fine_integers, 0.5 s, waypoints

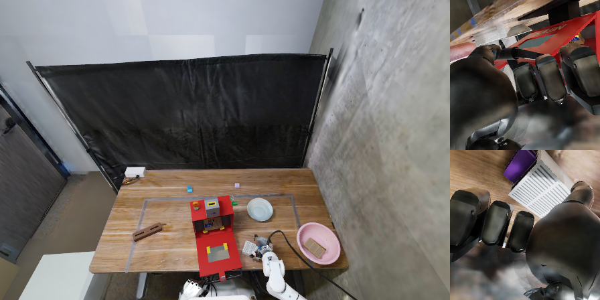R 382 -214 56, 10 29 -95, -91 41 3, 85, tips -8 -110 247, -8 -211 247, 13 -140 144, 30 -147 140, 45 -146 122. L 223 47 71, 53 -66 -53, 72 3 69, 13, tips -36 147 235, -37 168 234, -17 145 148, 0 151 137, 18 158 128. Camera -85 -9 1340, 71 -4 -71, -5 -100 1
38188,-21408,5591,-15568,24285,2779,8527,-796,-10982,24672,-797,-21109,24725,1282,-13966,14408,2956,-14697,13961,4511,-14606,12229,22321,4667,7113,16949,12890,310,1288,-3612,14687,23479,-3690,16818,23433,-1666,14478,14838,-14,15122,13743,1817,15803,12785

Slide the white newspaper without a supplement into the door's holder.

38030,-21298,3968,-15622,24288,2873,8785,-791,-10995,24674,-788,-21089,24727,1282,-13965,14408,2955,-14700,13959,4511,-14606,12229,22660,4813,7318,16885,12898,407,0,-3610,14665,23492,-3691,16830,23441,-1665,14477,14840,-11,15116,13749,1814,15808,12781
